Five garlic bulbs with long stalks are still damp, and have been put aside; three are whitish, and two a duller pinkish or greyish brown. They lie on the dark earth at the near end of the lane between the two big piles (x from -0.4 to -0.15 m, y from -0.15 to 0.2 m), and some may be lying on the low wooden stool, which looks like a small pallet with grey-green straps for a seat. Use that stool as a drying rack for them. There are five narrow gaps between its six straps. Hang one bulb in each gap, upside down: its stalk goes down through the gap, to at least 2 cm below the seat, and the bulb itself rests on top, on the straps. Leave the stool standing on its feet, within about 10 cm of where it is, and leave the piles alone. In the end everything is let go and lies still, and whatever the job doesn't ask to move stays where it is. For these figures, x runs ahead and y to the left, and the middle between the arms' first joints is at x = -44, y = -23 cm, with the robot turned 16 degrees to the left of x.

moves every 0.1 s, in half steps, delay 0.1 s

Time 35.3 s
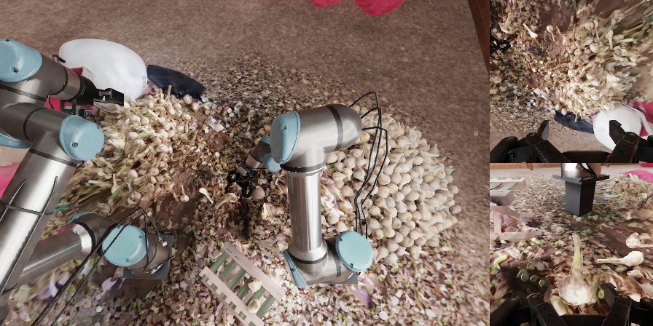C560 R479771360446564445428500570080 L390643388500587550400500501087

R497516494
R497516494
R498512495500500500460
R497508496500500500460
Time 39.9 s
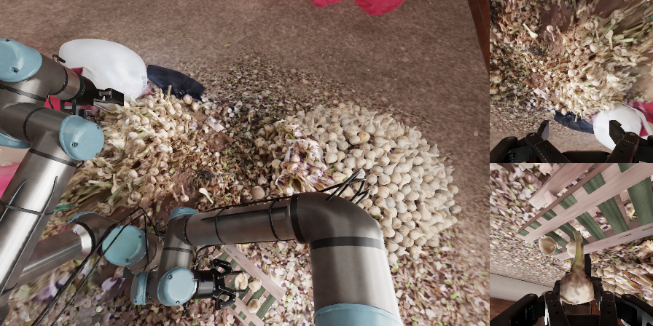C560 R493720267580559508482511598051 L390643388500587550400500501087

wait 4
R497506496
R495512493501502498490
R494518490
R493524492
R497528494
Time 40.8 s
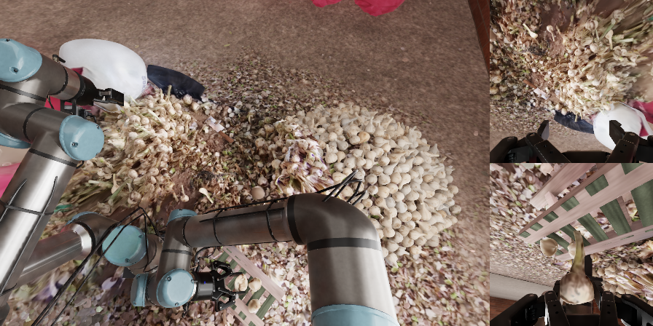C560 R493722266581558508483511598051 L390643388500587550400500501087

R498530495
R500532496
R502534497
R502534497
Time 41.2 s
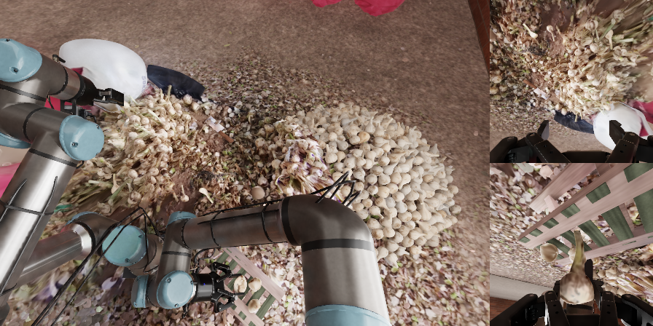C560 R492725265581558507483511598051 L390643388500587550400500501087

R502534497
R502534497
R502534497
R502534497
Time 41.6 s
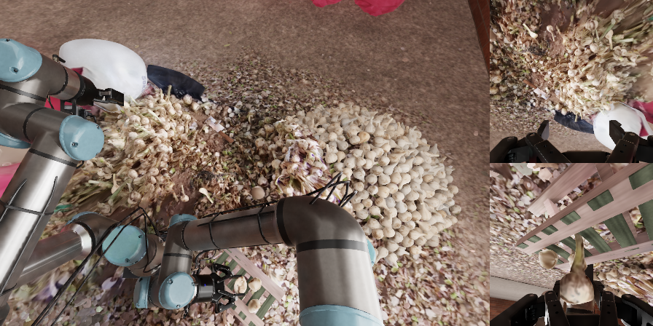C560 R492729265581558507483511598051 L390643388500587550400500501087

R502534497
R502534497
R501534498
R501534498
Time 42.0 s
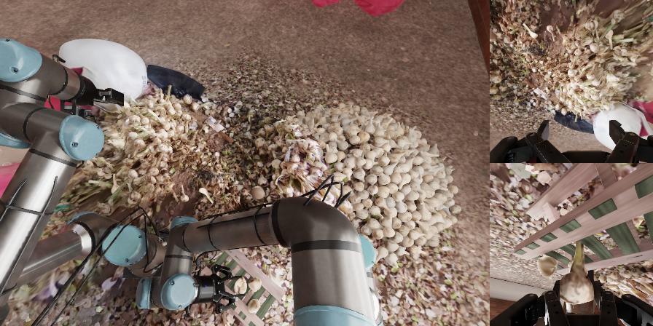C560 R492733264581558507483511598051 L390643388500587550400500501087

R500534500
R500534500
R500534500
R500532500
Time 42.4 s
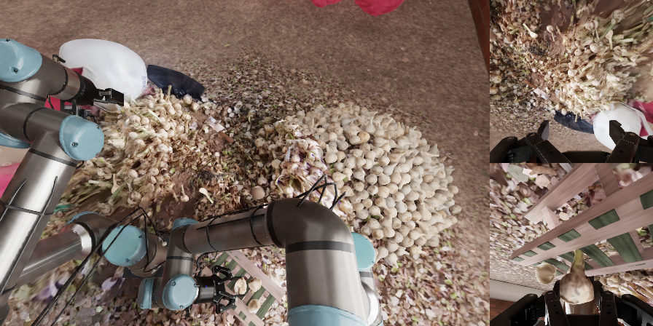C560 R492737264581558507483511598051 L390643388500587550400500501087

R500528500
R499526502
R499524502
R499518502
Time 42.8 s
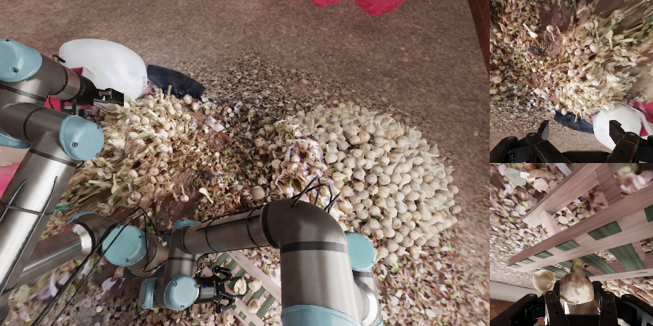C560 R492740264581558507483511598051 L390643388500587550400500501087

R500512500
R500508500
R502504501
hold
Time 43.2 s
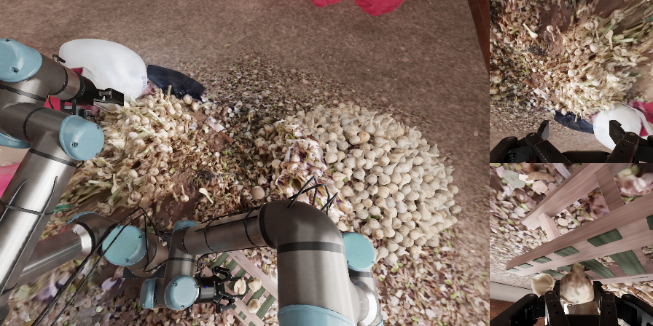C560 R492741264581558507483511598051 L390643388500587550400500501087

hold
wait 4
R500500500500500500515
R500500500500500500515
R498500499500500500515
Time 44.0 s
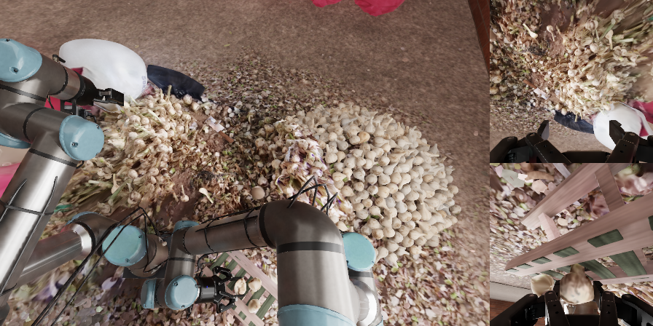C560 R492742264581558507483511598051 L390643388500587550400500501087

R498500499500500500515
R487478499500500500511
R476456498
R461430501
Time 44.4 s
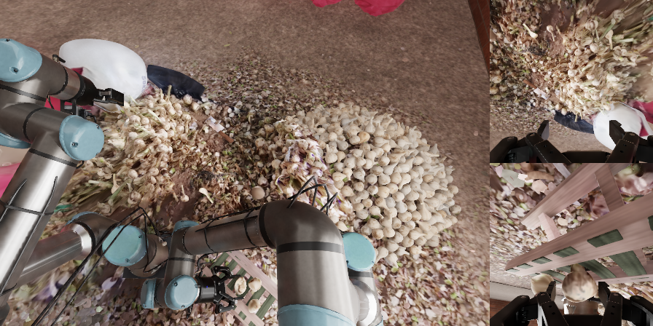C560 R492741264581558507483511598066 L390643388500587550400500501087

R449410501503500504500
R432416531515504515506
R418426560528506527506
R402454605546512544506
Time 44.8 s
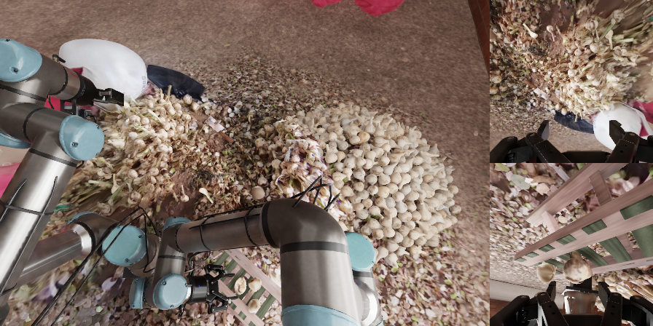C560 R485731266579560509483508598066 L390643388500587550400500501087

R389476642561518559506
R378494668570522571500
R374506684576526581500
R372514692576530586500
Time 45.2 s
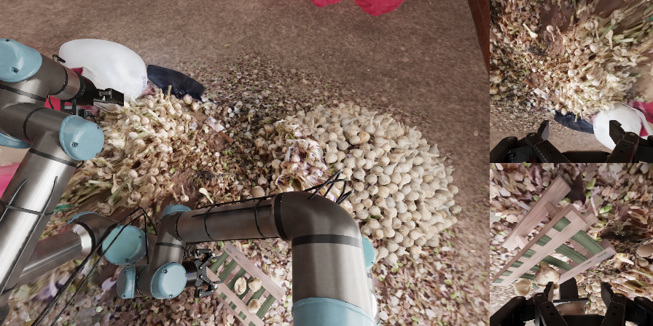C560 R471729283563574521492479598072 L390643388500587550400500501087

R372520696573534591500
R372528696571536595500
R373536697567536597500
R375544694562536601500
